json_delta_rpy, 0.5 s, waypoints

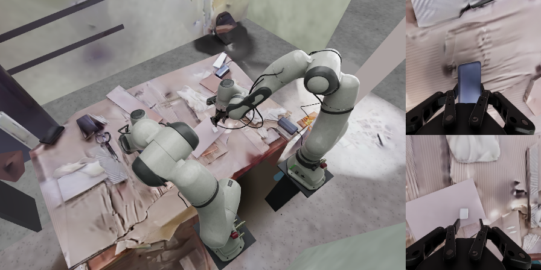R 481 -61 98, 6 1 -100, -9 -100 -1, 55. L 581 384 69, 9 2 -100, 96 -28 8, 57. Camera -126 472 1154, 47 -31 -83, -56 -83 0

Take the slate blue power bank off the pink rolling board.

{"right": {"position": {"x": 8.3, "y": 20.2, "z": -12.7}, "rotation": {"roll": -0.1, "pitch": -0.1, "yaw": 0.0}}, "left": {"position": {"x": 0.3, "y": 0.0, "z": -16.8}, "rotation": {"roll": 0.0, "pitch": -0.1, "yaw": 0.0}, "grip": 0.19}}
